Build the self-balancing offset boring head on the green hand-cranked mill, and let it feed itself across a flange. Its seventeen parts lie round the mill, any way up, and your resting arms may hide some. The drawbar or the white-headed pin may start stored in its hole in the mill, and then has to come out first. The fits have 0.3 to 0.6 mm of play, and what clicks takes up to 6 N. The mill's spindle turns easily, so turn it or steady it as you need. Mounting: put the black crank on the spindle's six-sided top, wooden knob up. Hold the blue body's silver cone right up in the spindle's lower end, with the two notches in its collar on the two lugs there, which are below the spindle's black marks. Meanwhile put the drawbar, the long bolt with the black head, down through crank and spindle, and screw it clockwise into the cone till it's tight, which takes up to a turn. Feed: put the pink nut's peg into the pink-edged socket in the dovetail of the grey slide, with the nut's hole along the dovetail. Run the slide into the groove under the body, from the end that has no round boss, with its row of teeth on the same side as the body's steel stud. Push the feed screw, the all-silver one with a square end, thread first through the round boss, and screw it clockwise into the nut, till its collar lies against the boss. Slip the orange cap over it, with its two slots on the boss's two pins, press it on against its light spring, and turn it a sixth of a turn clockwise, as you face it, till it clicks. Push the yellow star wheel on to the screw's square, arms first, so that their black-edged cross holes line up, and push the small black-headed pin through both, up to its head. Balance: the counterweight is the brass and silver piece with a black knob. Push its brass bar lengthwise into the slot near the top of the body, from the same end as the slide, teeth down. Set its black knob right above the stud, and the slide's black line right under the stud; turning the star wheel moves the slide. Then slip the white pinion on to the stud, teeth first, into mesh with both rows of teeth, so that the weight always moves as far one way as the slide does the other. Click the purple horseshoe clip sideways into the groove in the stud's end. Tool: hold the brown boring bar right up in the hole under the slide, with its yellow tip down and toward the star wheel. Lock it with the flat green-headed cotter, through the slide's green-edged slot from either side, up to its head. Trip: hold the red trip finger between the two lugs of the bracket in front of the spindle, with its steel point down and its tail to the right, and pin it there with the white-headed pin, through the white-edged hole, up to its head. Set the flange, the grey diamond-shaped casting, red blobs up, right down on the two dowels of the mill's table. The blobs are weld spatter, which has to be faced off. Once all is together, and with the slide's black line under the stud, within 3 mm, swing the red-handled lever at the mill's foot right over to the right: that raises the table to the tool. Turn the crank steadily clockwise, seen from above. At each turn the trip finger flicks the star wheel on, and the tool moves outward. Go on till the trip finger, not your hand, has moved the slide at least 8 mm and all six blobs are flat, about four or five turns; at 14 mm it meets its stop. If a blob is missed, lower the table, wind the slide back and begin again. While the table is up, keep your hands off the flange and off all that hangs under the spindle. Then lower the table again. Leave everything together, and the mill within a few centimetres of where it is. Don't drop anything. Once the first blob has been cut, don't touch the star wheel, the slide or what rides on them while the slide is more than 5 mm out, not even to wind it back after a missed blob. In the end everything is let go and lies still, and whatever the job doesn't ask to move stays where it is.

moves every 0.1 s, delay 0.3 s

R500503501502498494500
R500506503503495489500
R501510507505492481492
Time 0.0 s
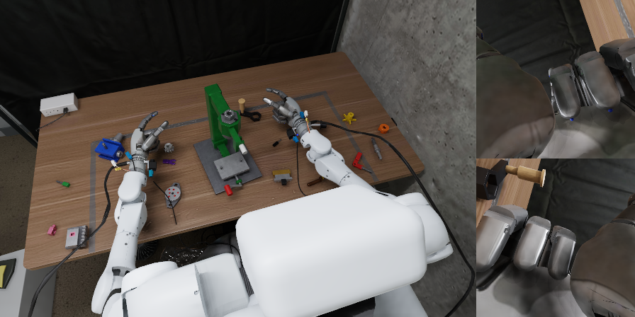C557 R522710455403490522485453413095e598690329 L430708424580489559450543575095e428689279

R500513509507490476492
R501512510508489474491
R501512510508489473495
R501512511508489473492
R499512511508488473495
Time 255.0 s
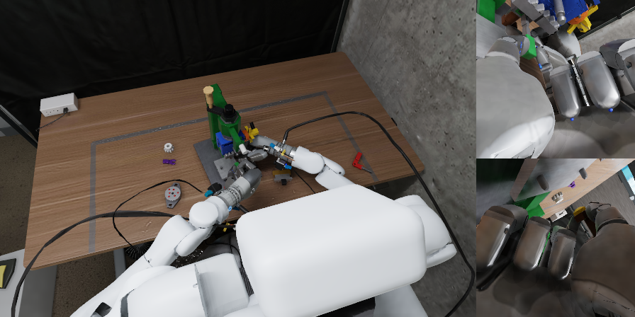C557 R490724398419549468536499407010e601693318 L497713380470524592594489533009e418682258

L495500507
L495499509
L496499507
L496499507
L495499508
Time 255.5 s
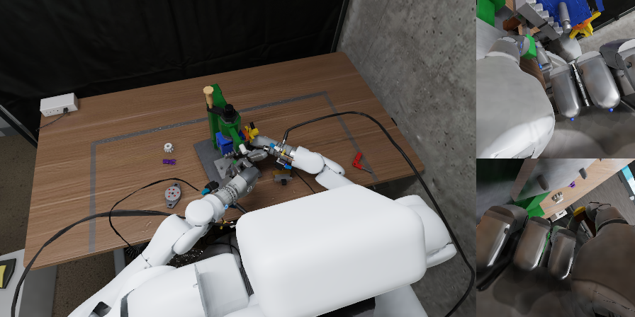C557 R490724398419549468536499407010e601693318 L495714383471524593594488532009e418681258

L495499507
L495499507
L495499508
L495499507
L495499507
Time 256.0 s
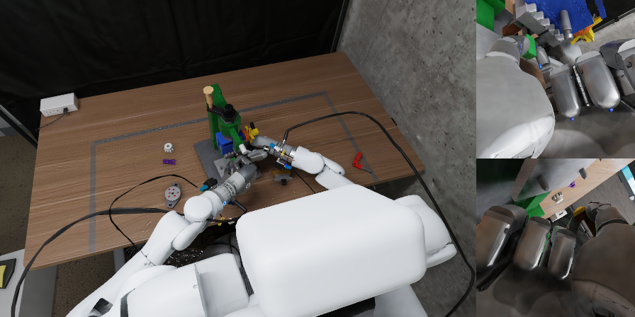C557 R490724398419549468536499407010e601693318 L494714385471524593594488532009e418682260

L495499508
L495499507
L493499508
L494499507
L494498507501499501494
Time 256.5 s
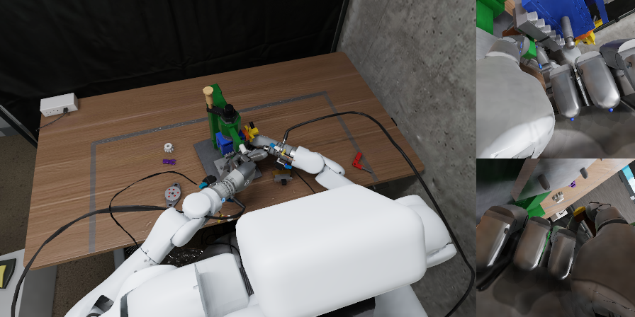C557 R491724398419549468536499407010e601693318 L493714388471524593594488532009e418682261

L492498508
L491497508
L500500500500500500494
hold
hold
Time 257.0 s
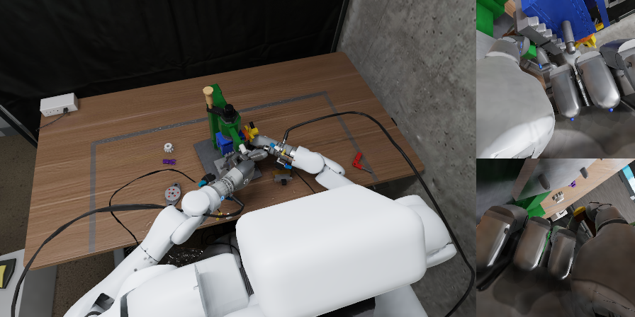C557 R491724398419549469535499407010e601693318 L493714388472524593594488532009e418682262

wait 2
L497499503
L495498505501499501494
L494497506
L493497507501498502494
L492496508502498502494
L490496509502498502494
L489495509502498501494
L488494511502498501494
L488495510502497501494
L500500500500500500494
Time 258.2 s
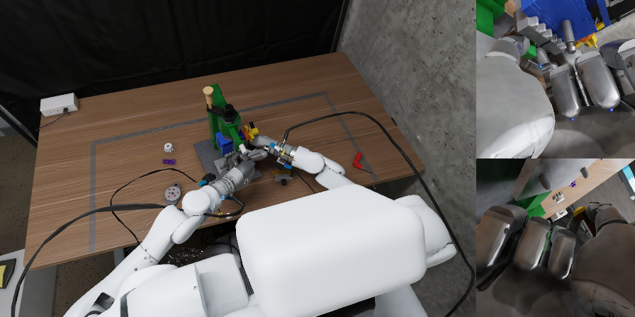C557 R491724398419549469535499407010e601693318 L493714389472524593594488532009e418682263

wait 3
L496499503501499501494
L494498505501498501494
L493497506
L492497507
L491496508502498501494
L490496509502498502494
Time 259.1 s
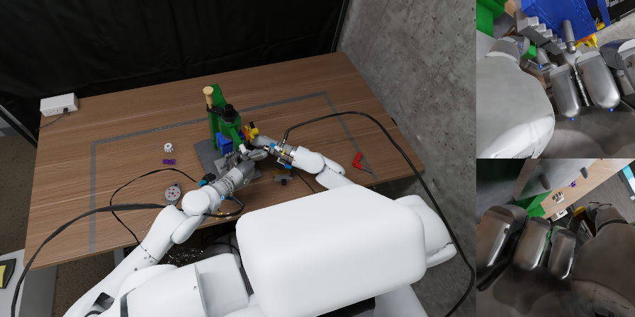C557 R491724398419549469535499407010e601693318 L493714389472524593594488532008e418682263

L489496510502498502494
L487495511503497502494
L488495510503497502494
L488495510502497502494
L488495510502497502494
L488495510502497502495
L500500500500500500495
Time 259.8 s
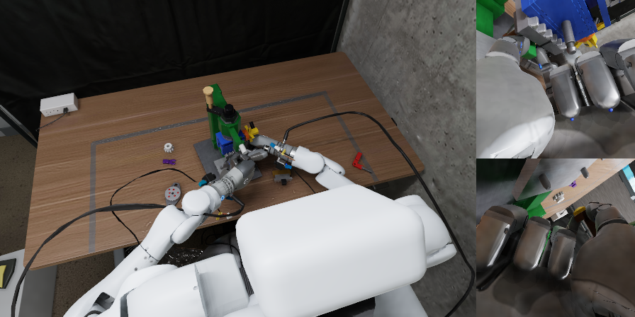C557 R491724399419549469535499406010e601693318 L493714389472524593594488532008e418682263

hold
L499499500
hold
L498499501
L497499501
L496498502
L496498502
L496498503
L495498504
L495498505
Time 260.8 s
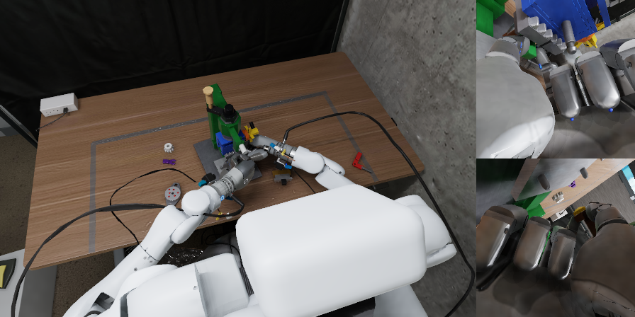C557 R491724398419549468536499407010e601693318 L493714388472524593594488531008e418682263

L494498506501499501495
L494498507
L493498508
L492498508
L492497508
L492497507
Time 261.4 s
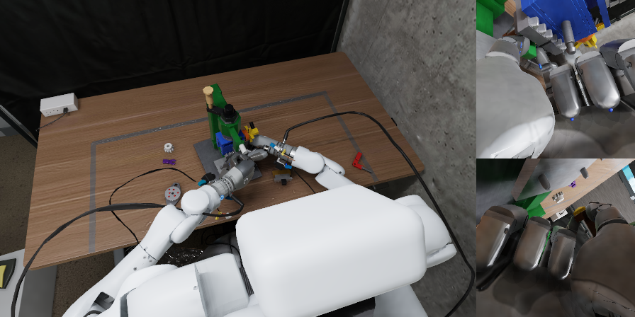C557 R491724399419549469535499407010e601693318 L493714389473525593594488531008e418682263

L492498507
L492498507502498501495
L492497507502498501495
L492497507
L492497507
L492497507
L492497507
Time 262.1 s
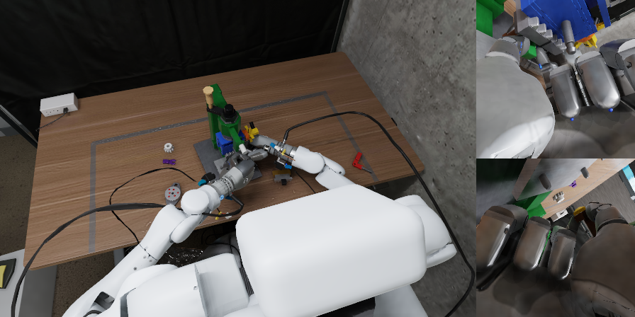C557 R491724399419550469535499406010e601693318 L493714389473524593594488531008e418682263

L494498505
L496498503501499501495
L497499501
L499499499500500500495
L499499498
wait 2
L500499500500500500514
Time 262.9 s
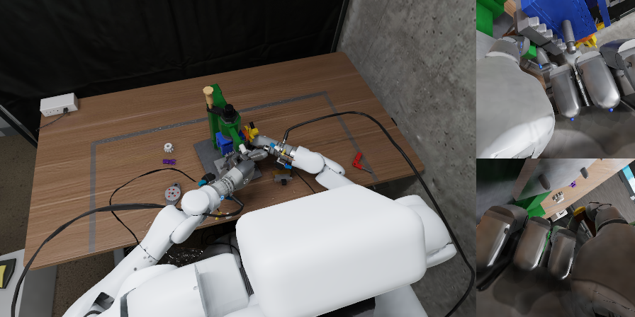C557 R491724398419549468536499407010e601693318 L493714389473524593594488531008e418682263

L500499500500500500512
L500500500500500500507
R501500502
R501500502
R501500502
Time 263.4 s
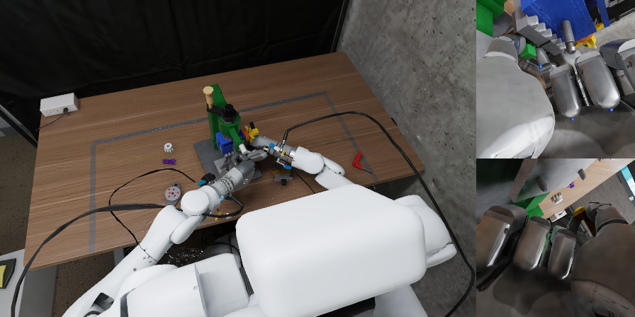C557 R490724398419549468536499407010e601693318 L493714388473524593594488531015e417682262

R501500502
R501500502
R501500502
R501500502
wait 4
R500499501 L502500496
R500498501 L503500493
R500498501 L504499491
L504501492500500500496
L505502493
L505504493
L505503496500500500487
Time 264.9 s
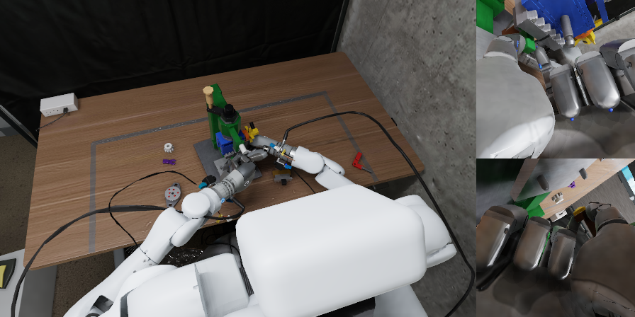C557 R490724398419550468536499407010e601693318 L493714386472524593594488531015e418682261

L503504499500500500487
L502502500
hold
hold
hold
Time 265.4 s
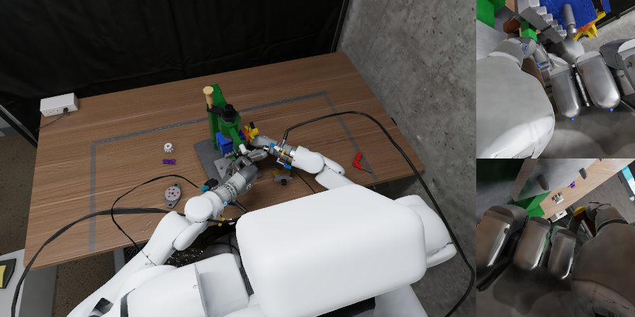C557 R490724398419550468536498407010e601693318 L494715385472524593594488532000e418682260

hold
L501500501
L500500502
L499500503
L499499503
L498499503
L498499502
L497499503
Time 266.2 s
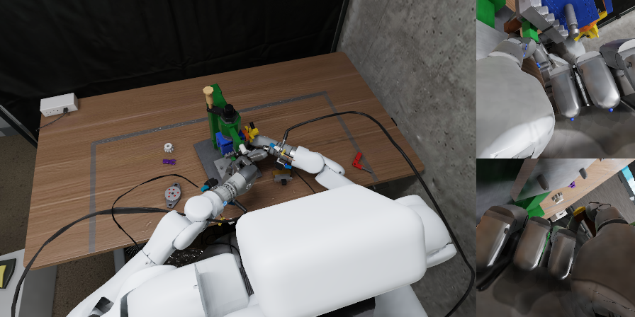C557 R490724398419550468536498407010e601693318 L495715385472524593594488531000e418682260

L496498505
L495498506
L495498506
L496499504
L496498504
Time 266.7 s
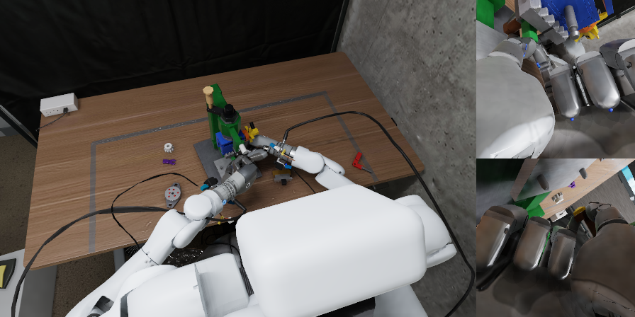C557 R490724398419550468536498407010e601693318 L494715386472524593594488531000e418682261

L495498504
L495498504
L495498504
L495498504
L495498504
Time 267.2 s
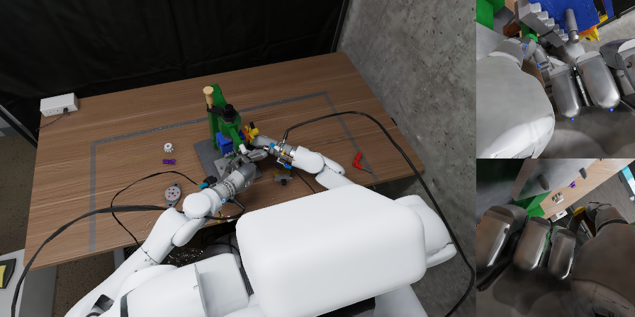C557 R491724398419550468536498407010e601693318 L494715387473525593594488530000e418682261

L495498504
L495498504
L495498504
L495498504
L495498504
L498499502
L500500500500500500500
hold
L500500498
L501500496
L502499494
L503499492
L503500493
L502501496
hold
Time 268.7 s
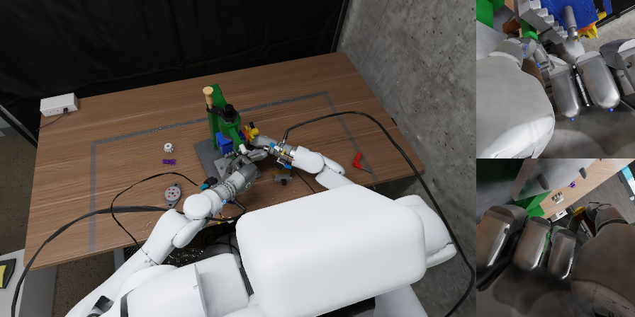C557 R491724398419550468536499407010e601693318 L495715385473525593594488530000e418682261

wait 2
R500502499
R500503499
R500503499500500500524
R500503499500500500524
R500503499500500500516
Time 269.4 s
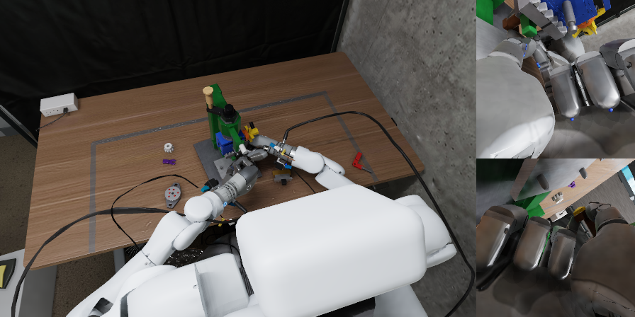C557 R491724398419549468536499407010e601693318 L495715384473525593594488531000e418682260

R501508498
R502510498
R502510498
R502510498
R501510498
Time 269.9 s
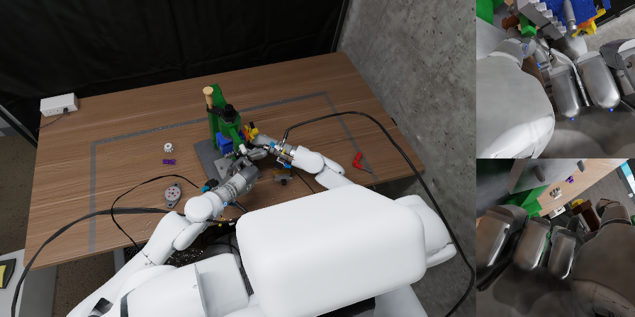C557 R490722398418548469536501407029e601693318 L495715384473525593594488531000e418682260

R501510498
R501510498
R501510498
R502510498
R501508498
R501506498
R501506498
R501505498
R500505498
R500505498
R500505498
R501505498
R501505498
R500503498
R500503498
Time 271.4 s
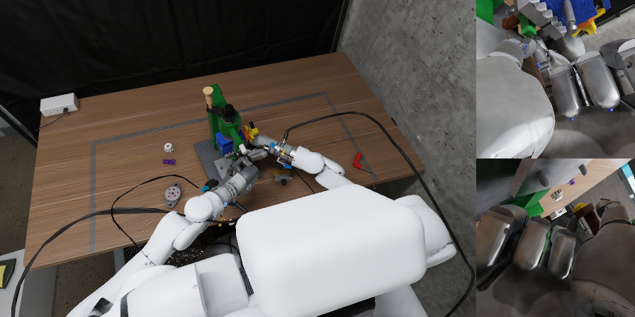C557 R490724398418549469536500407029e601693318 L495715384473525593594488531000e418682260

R500503498
R500503498
R500502498
R500502499
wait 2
R511501505 L505500490
R522500510 L510500479
R535499518500501498500 L507500473497502490514
R541498520500502498500 L499500474495503481508
